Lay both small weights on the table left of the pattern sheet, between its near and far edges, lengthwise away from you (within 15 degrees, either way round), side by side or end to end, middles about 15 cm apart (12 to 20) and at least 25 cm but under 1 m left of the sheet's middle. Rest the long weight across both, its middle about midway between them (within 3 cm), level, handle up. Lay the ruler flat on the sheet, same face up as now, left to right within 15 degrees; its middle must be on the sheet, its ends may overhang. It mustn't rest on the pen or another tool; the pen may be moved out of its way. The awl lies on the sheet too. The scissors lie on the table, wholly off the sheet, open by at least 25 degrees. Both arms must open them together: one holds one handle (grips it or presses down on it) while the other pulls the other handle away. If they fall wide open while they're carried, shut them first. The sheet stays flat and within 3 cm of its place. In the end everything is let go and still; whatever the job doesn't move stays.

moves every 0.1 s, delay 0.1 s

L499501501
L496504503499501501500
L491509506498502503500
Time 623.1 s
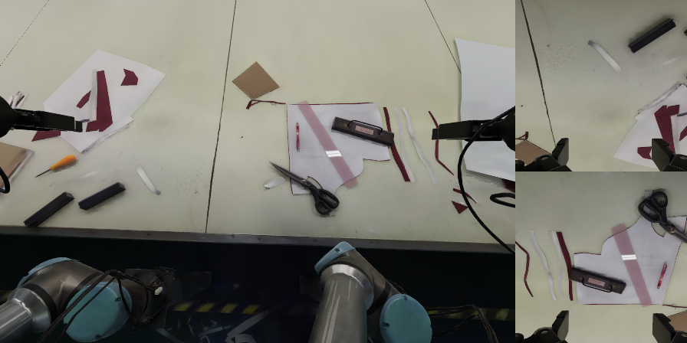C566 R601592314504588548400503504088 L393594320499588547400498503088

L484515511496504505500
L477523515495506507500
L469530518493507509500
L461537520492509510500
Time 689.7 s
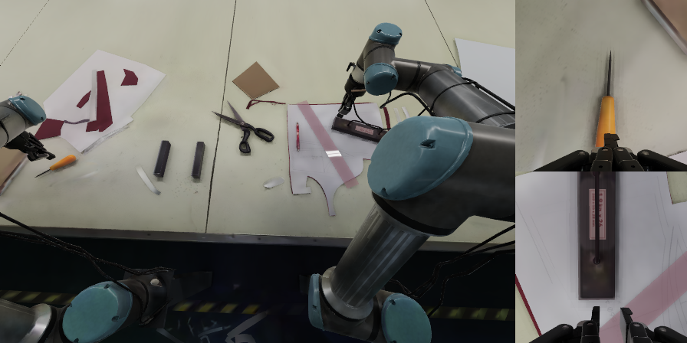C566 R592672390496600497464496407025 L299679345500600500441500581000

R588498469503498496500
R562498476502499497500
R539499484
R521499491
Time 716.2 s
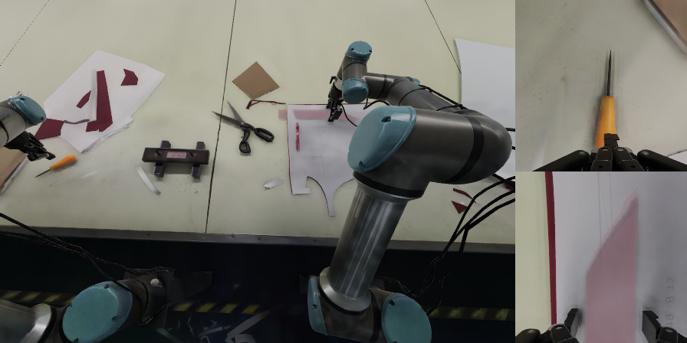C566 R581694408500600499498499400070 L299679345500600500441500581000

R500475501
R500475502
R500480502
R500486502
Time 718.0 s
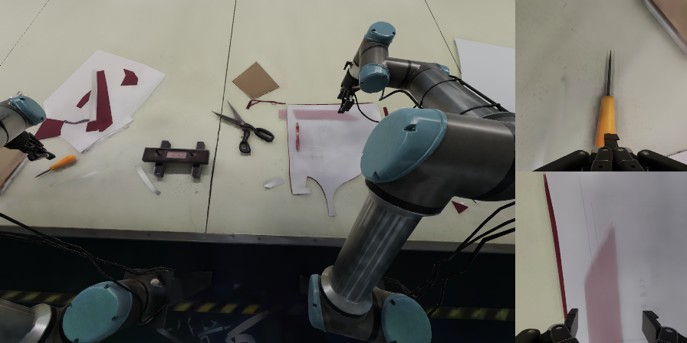C566 R589670403498600505482504402070 L299679345500600500441500581000

R545404447507530506500
R546395434508534507500
R537416444507528506500
R537406429509533507500
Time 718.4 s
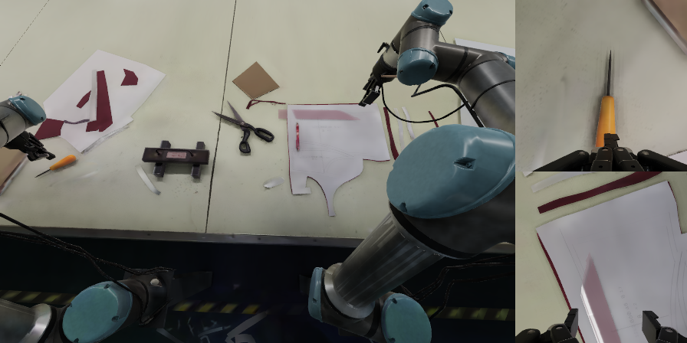C566 R601645390495599512457509410070 L299679345500600500441500581000

R534402415510537508500
R526422429508530506500
R522417415509535507500
R516418404510538509500
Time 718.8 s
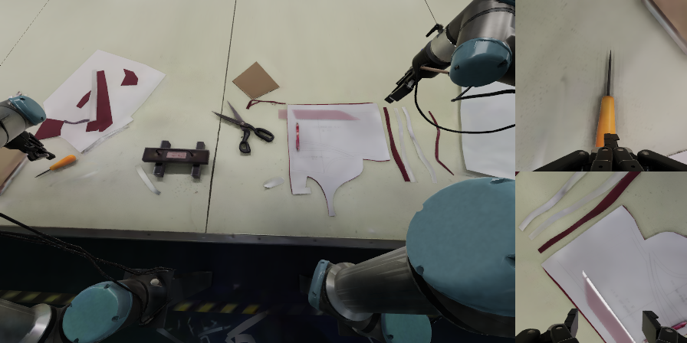C566 R608624373494598521434512426070 L299679345500600500441500581000

R510437422508531507500
R504437412510534508500
R497443407511536509500
R490446401512539510500
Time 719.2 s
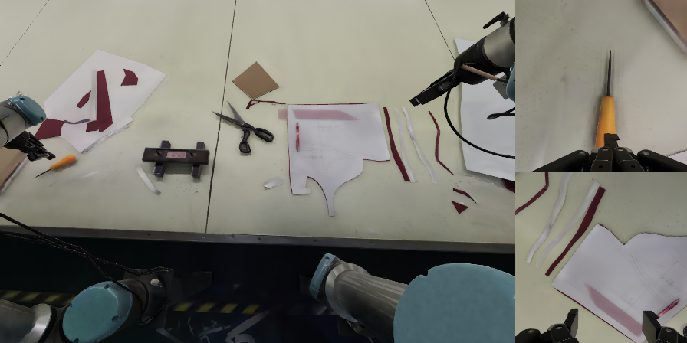C566 R611606352496595531415513449070 L299679345500600500441500581000

R484453400512540511500
R478463406512539511500
R475474417511535510500
R475483431510530509500
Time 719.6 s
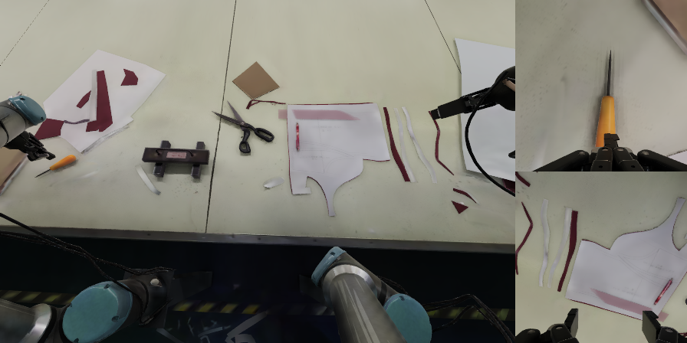C566 R607594328500591542402509481070 L299679345500600500441500581000

R478491447508524507500
R483496463506518505500
R489499477504511504500
R493501487502507502500
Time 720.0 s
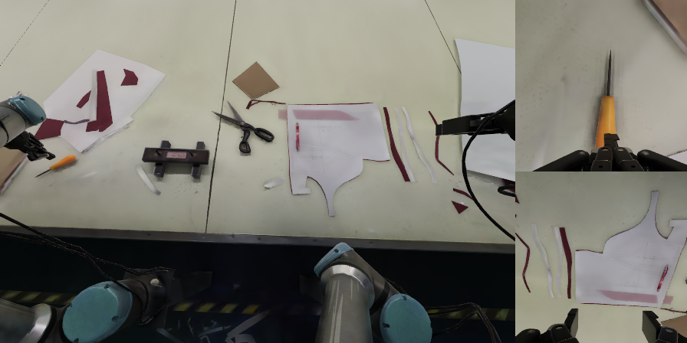C566 R602592316504588547400504501070 L299679345500600500441500581000

R497502493501503502500
R498502497
R499502499
hold
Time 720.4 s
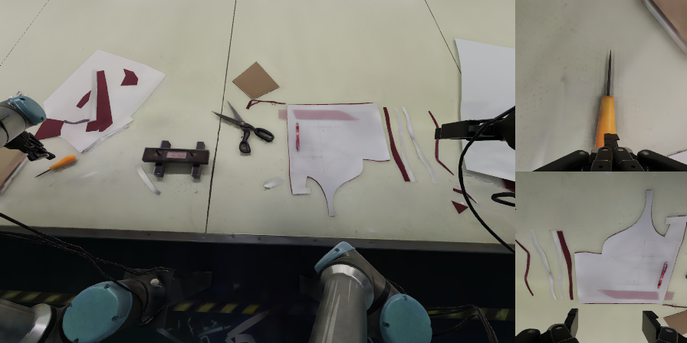C566 R601592314504587548400503503070 L299679345500600500441500581000

hold
L500500500500500500540
L500500500500500500540
L500500500500500500540
